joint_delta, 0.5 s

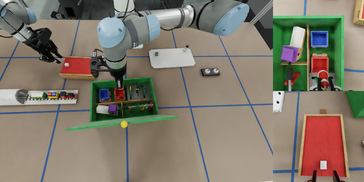R joints 37 -105 115 -40 121 -14, 307 -401 109, 2 34 -94, 100 -6 0, 37. L joints -36 -154 -76 -80 -114 23, 513 -33 166, 0 0 -100, -100 -6 0, 18. Camera 804 7 707, -41 7 -91, 6 100 5

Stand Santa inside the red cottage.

R500500500500500500501 L500492521484500500482
